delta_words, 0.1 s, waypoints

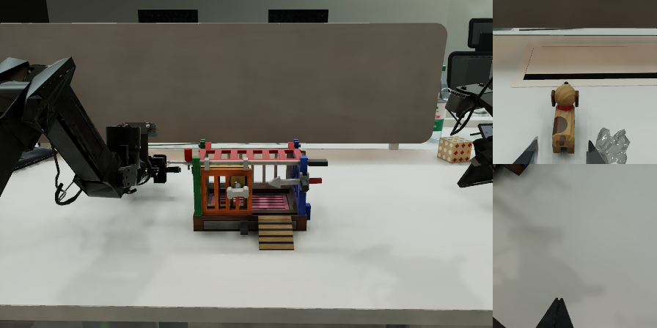R 300 203 525, -37 77 52, 82 1 57, 0. L -217 310 892, 6 26 96, 100 -1 -6, 33. Camera 343, 0 32 95, 100 0 0

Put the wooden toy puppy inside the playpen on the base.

R down 1 near 1 tipaway 0 L down 4 away 7 tipleft 1 open 1
